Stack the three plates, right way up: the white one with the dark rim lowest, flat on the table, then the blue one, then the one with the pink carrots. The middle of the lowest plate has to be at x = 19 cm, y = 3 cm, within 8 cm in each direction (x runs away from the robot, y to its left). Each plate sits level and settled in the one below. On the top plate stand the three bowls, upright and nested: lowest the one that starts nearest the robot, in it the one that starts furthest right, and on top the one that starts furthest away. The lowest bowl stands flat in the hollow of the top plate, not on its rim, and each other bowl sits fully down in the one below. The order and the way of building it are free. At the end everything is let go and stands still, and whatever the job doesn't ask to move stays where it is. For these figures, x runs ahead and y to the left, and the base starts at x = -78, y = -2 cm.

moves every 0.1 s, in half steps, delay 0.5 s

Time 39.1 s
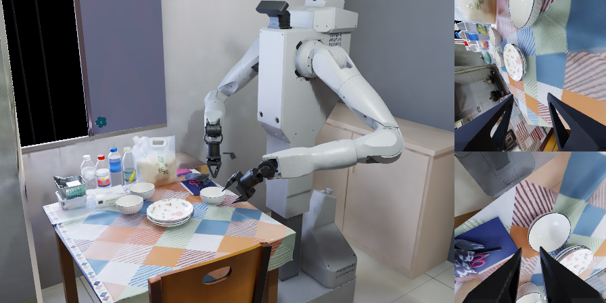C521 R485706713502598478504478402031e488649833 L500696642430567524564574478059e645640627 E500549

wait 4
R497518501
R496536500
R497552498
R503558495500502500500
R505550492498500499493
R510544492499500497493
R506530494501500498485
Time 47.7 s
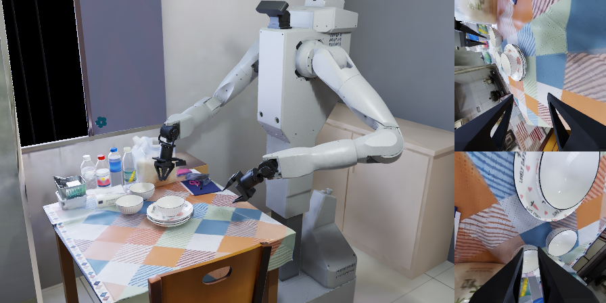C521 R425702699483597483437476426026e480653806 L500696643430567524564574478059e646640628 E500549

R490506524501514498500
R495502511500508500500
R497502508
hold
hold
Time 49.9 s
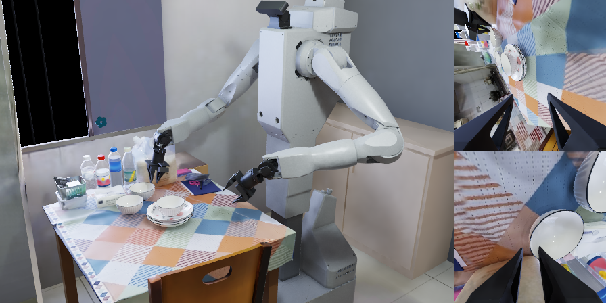C521 R413717717480597490413478455024e485656812 L500696643430567524564574478059e646640628 E500549

R500498496
R500498496
R500500496
hold
R504502498
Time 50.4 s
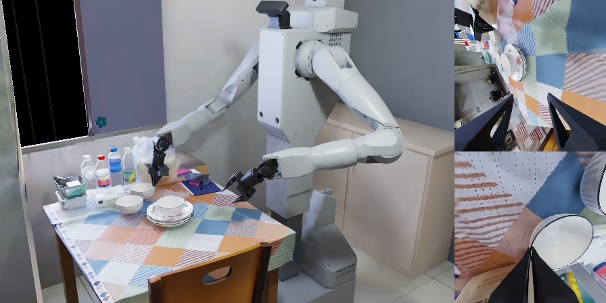C521 R414720717481598490413478456004e486657811 L500696643430567524564574478059e646640628 E500549

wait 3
R501482498
R501466498
R500436500500498500497
R492412502498496503497
R479380499497494505497
R477364500498492506497
R494378480498490506497
R513398461498490506497
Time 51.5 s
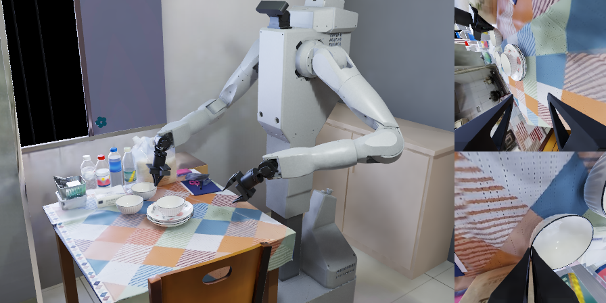C521 R417719717483598492413481454004e486656811 L500696643430567524564574478059e646640628 E500549

R541438431498490503497
R565466408499488502497e480494452
R575484391498488503497e486500437
R575480389498488503497
R568476389495490504497
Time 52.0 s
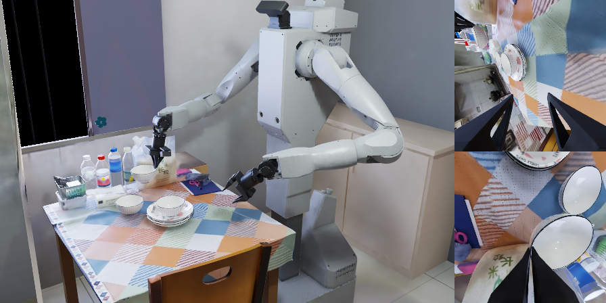C521 R417694715483598490416481449004e479650814 L500696643430567524564574478059e646640628 E500549

R566476388495490504497
R563498400498490503497
R555512412499490502497
R538526436499492502497
R522534457498494503497
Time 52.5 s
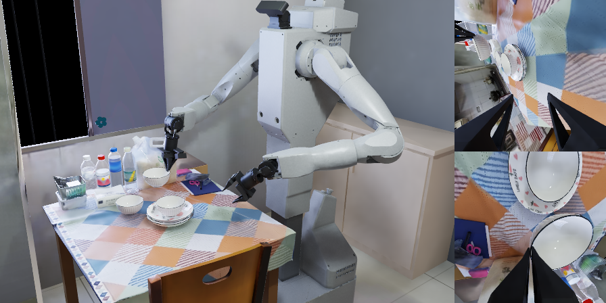C521 R436691693485598490422482440004e476650801 L500696643430567524564574478059e646640628 E500549

R502526478e506504487
R499520490499498502497e500500496
R493504496
R488492497
R489488495
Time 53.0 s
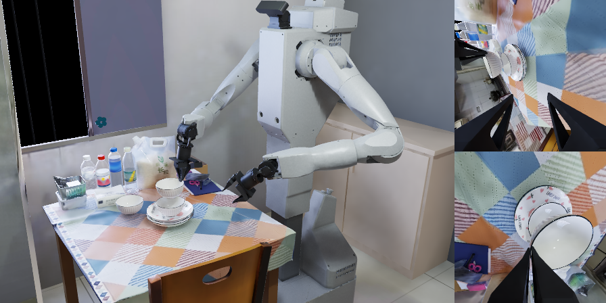C521 R451696672485598488428481434004e479653785 L501696643430567524564574478059e646640628 E500549

R490488496
R490488496
R490488496
R490490496
R494494498
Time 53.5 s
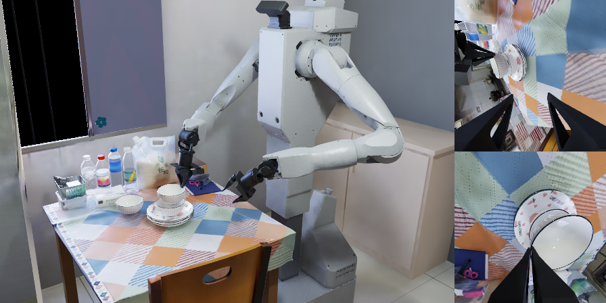C521 R452700672486598489428482433004e480654784 L501696643430567524564574478059e646640628 E500549

R497498501
R499500502
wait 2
R498518499
R497534498499500497497
R498546499
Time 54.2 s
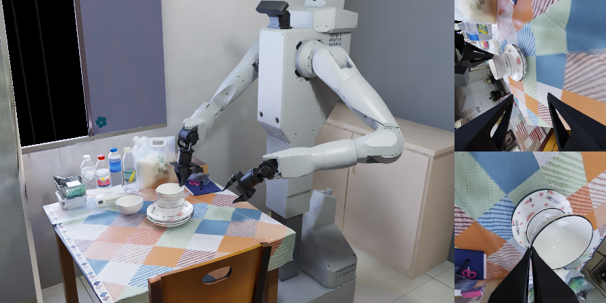C521 R451698671485598488428480433004e480654783 L501696643430567524564574478059e646640628 E500549

R503550499
R509544501
R512536500
R509524501
R503516499
R501506498499500497514
R503504499499500497514
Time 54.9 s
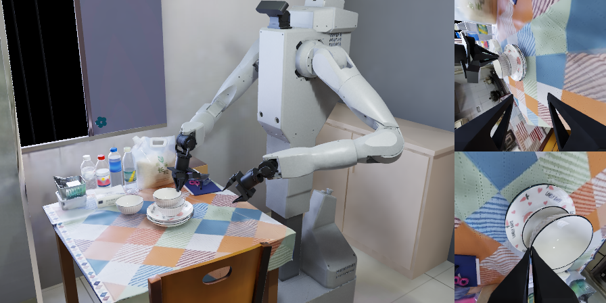C521 R449706671484598487428480433004e482656783 L501696643430567524564574478059e646640628 E500549

R502504501500500500512
R508506503
R508506503
R505506503
R505504503
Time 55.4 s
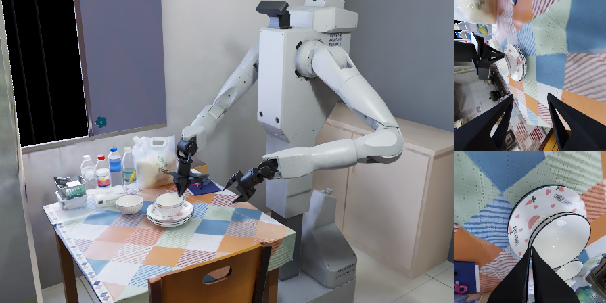C521 R449710670485598487428480433014e484657783 L501696643430567524564574478059e646640628 E500549

R503502502
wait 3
R503482502
R506462506
R494444513498494499500
R475436517497490501500
R436460531499488502507
R406486537499488502507
R376512550502486501507
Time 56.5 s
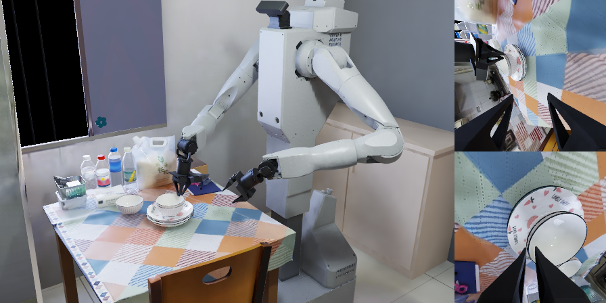C521 R451708671486598487428480433015e483657783 L501696643430567524564574478059e646640628 E500549

R359522558502484501500
R363524556502486501506
R370516548499488502504
R399510536499490502505
R421506528500492500500
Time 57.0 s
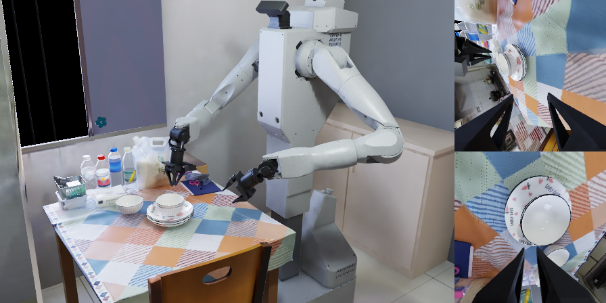C521 R437700677488598484437480425022e477651788 L501696643430567524564574478059e646640628 E500549

R446504518
R464500508498496499500
R485500502
R497498498
hold
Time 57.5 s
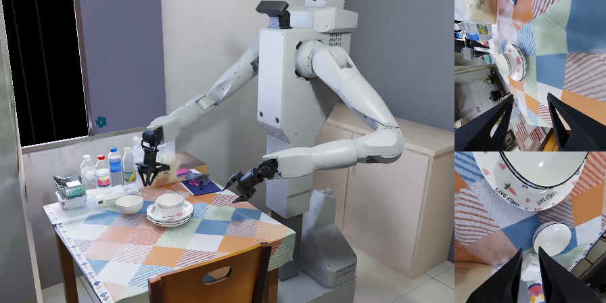C521 R409705688489598483446480418028e471646791 L501696643430567524564574478059e646640628 E500549

hold
R498516496
R494534494499500502500
R492548495
R494554491
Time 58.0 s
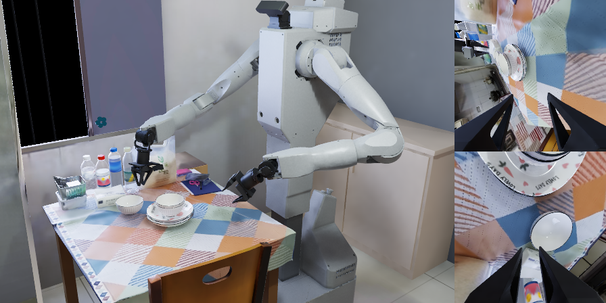C521 R405706690490598483448480417029e469644790 L501696643430567524564574478059e646640628 E500549

R495548492500498500494
R496540491500498500494
R497526493500500500485
R499518494502500501489
R498508499501500503482
R498502499499500502489
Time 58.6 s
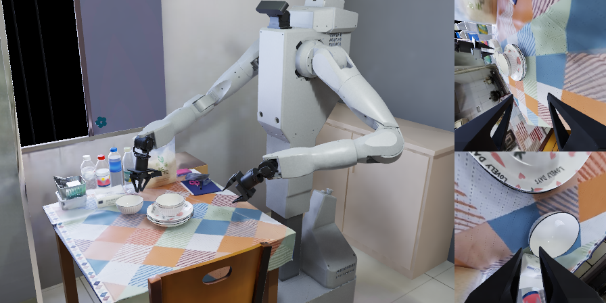C521 R402716688489598481448478418028e471646786 L501696643430567524564574478059e646640628 E500549

hold
hold
hold
hold
hold
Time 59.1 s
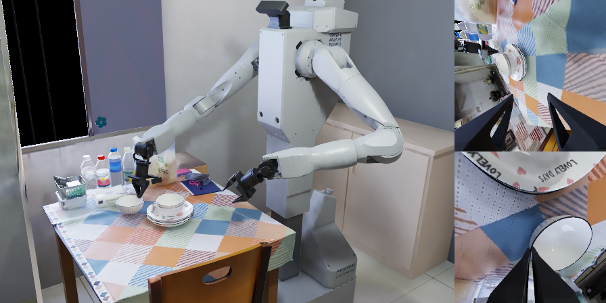C521 R402720687489598482448478417004e472647783 L501696643430567524564574478059e646640628 E500549

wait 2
R500484500
R500468500
R500446500501498498497
R495428497
R491420492
R491424492
R507416493
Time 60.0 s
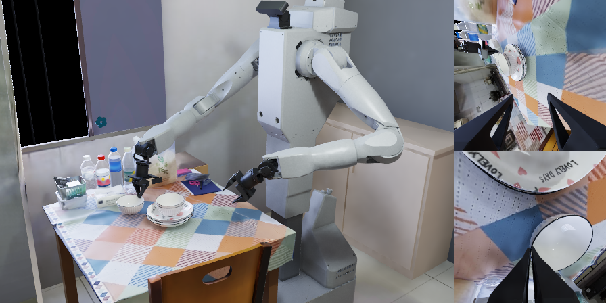C521 R403719688489598483449479417004e471646784 L501696643430567524564574478059e646640628 E500549

R523402491
R549400479
R564406469
R577440468497500498497
R579468469
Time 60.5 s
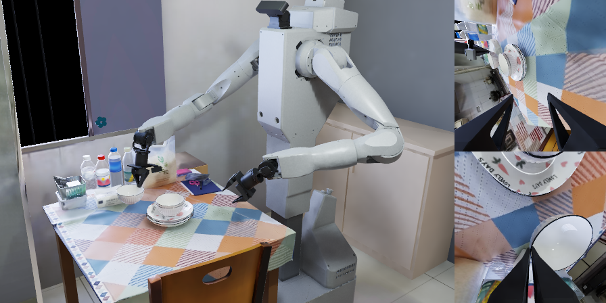C521 R404704688490598483449480417004e469643788 L501696643430567524564574478059e646640628 E500549

R567490476
R559498481
R566502478
R582502471e507506497
R594512467e510510495
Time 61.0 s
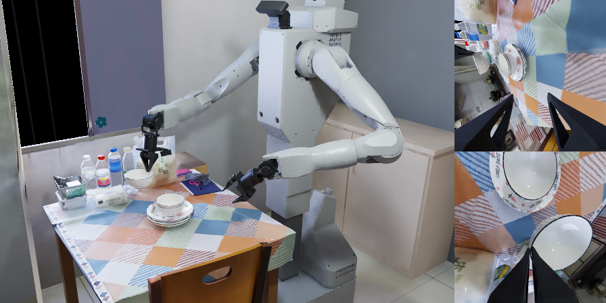C521 R416686683489598482448479417004e467642791 L501696643430567524564574478059e646640628 E500549

R591518465
R569524470
R550532477
R529528488
R516520493
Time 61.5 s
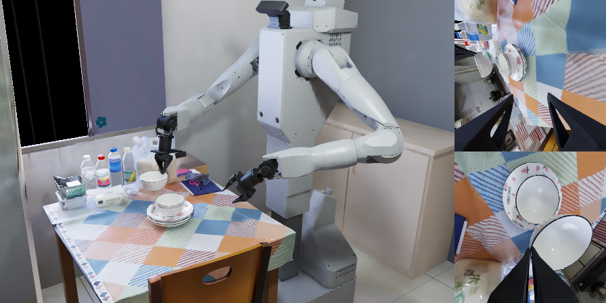C521 R437689677491598483448481417004e471646790 L500696643430567524564574478059e646640628 E500549

R502506494e494494501
R498498496e492492502
R493488496
R494490498
R497490498
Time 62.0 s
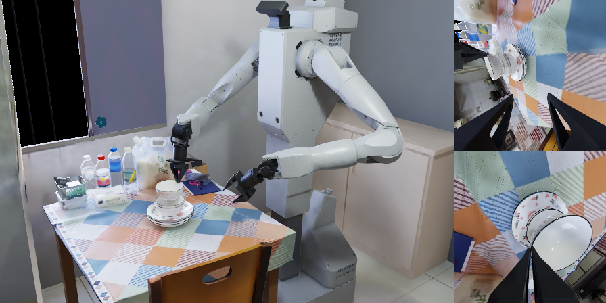C521 R448696673492598482448480417004e474649789 L501696643430567524564574478059e646640628 E500549

R498492496
R498492496
R498494499
hold
hold
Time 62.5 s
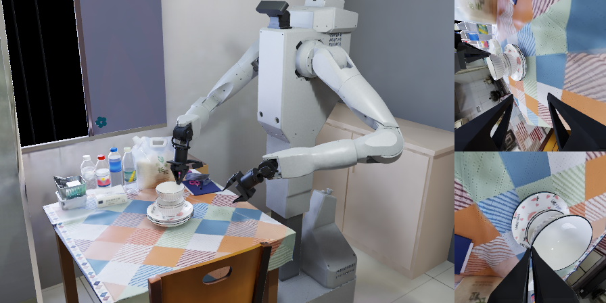C521 R448697673491598482448480417004e474649789 L501696643430567524564574478059e646640628 E500549

hold
hold
R501518498498500496497
R499536497497500493497
R498546499
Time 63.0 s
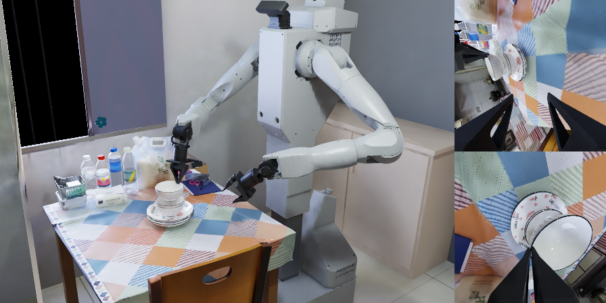C521 R448696673491598482448479417004e474649789 L501696643430567524564574478059e646640628 E500549

R502550501
R506544502
R507534500
R506524499
R499514497
R501510498498498499514
R500506500498498499514
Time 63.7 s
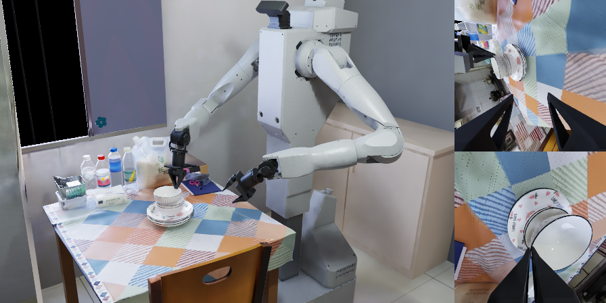C521 R447704673493598480447480418004e476651789 L501696643430567524564574478059e646640628 E500549

R500504500500500500512
R502506504
R502506504
R503506502
R503504502
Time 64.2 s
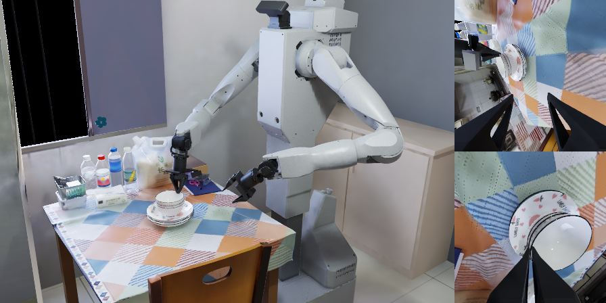C521 R447707672493598479448479417014e477652789 L500696643430567524564574478059e646640628 E500549

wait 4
R501486503
R501470506
R504462509497500501510
R500460512495500504510
R504456524492500509523
R509452534491500511518
R514454549488500511529
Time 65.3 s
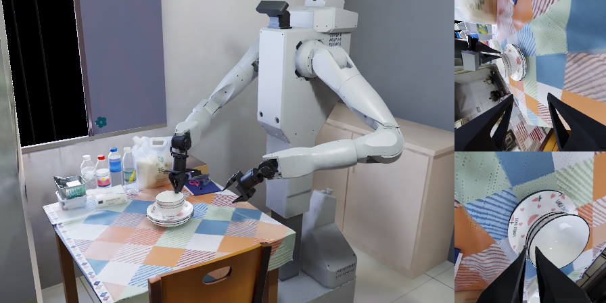C521 R448706673494598480448479417016e477652790 L500696643430567524564574478059e646639628 E500549

R520468562490500512520
R523480569491500511526
R522482563492500509516
R520488551493500507517
R514486542495500508510
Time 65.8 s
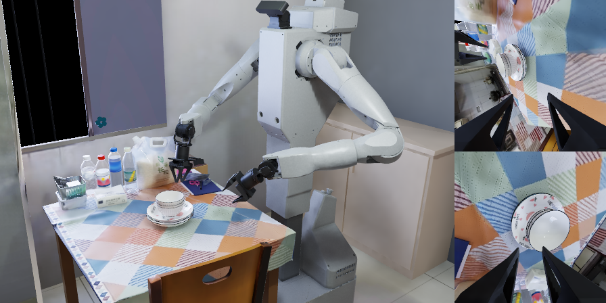C521 R450692676487595471449469420048e476650799 L501696643430567524564574478059e646639628 E500549

R508490529497500505509
R507494519498500503505
R502496508
R500500504
hold
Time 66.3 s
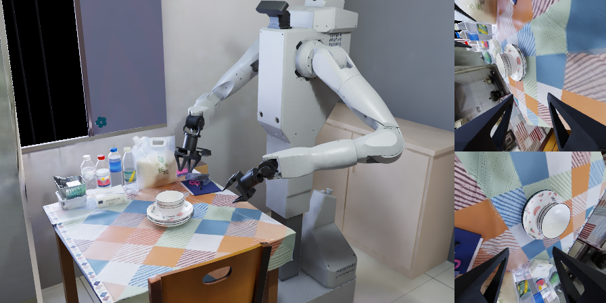C521 R454688689480591465452460422080e478649814 L501696643430567524564574478059e646639628 E500549

hold
hold
hold
hold
hold
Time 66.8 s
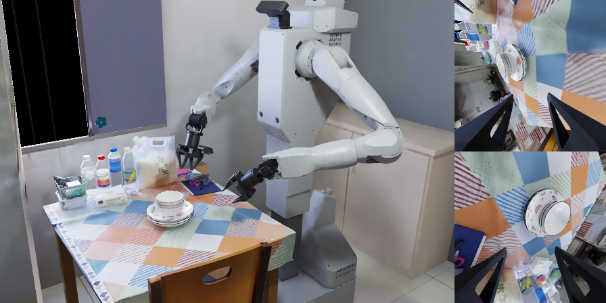C521 R455687692478591464452458423084e478648818 L501696643430567524564574478059e646639628 E500549

hold
hold
hold
hold
hold
hold
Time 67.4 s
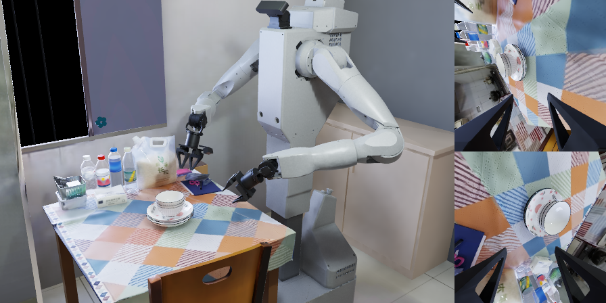C521 R455687692478591464452458423084e478648819 L501696643430567524564574478059e646639628 E500549

done
